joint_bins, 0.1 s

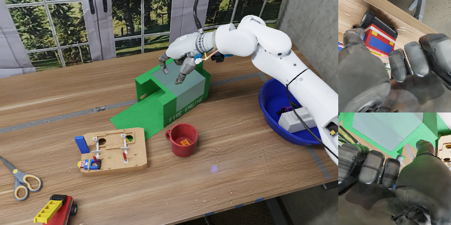R joints -12 -40 -33 -82 -32 21 46, 660 -130 197, 6 6 -100, -93 -35 -8, 40, tips -60 -137 234, -56 -186 236, -23 -142 136, -2 -144 133, 17 -151 126. L joints 114 16 1 -140 35 34 16, 317 304 43, 45 -30 -84, 41 90 -10, 52, tips -83 133 221, -85 198 222, -45 148 126, -24 150 123, -4 157 116. Camera 39 67 852, 59 -17 -79, -28 -96 0

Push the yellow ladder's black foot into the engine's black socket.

134 128 125 137 123 136 125 114 128 128 128 128 128 128 128 128 128 128 128 128 128 128 128 126 122 134 127 132 135 133 16 128 128 128 128 128 128 128 128 128 128 128 128 128 128 128
